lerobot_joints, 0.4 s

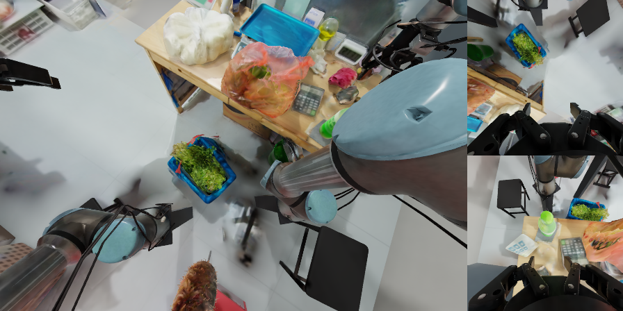R joints 44 -89 90 -84 -95 -10, 399 -574 231, -15 3 -99, 57 82 -6, 71. L joints 72 -127 111 -102 -81 -14, 370 378 346, 48 0 -88, 2 100 1, 88. Camera 70 1 650, 26 -10 -96, -15 -99 6
{"right_j1.pos": 44.2, "right_j2.pos": -89.4, "right_j3.pos": 90.4, "right_j4.pos": -83.7, "right_j5.pos": -95.3, "right_j6.pos": -10.3, "right_grip.pos": 81, "left_j1.pos": 71.9, "left_j2.pos": -126.8, "left_j3.pos": 111.2, "left_j4.pos": -101.8, "left_j5.pos": -81.4, "left_j6.pos": -14.5, "left_grip.pos": 100}

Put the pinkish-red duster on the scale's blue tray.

{"right_j1.pos": 49.2, "right_j2.pos": -58.5, "right_j3.pos": 59.2, "right_j4.pos": -69.6, "right_j5.pos": -96.0, "right_j6.pos": 28.5, "right_grip.pos": 92, "left_j1.pos": 71.9, "left_j2.pos": -126.8, "left_j3.pos": 111.2, "left_j4.pos": -101.8, "left_j5.pos": -81.4, "left_j6.pos": -14.5, "left_grip.pos": 100}
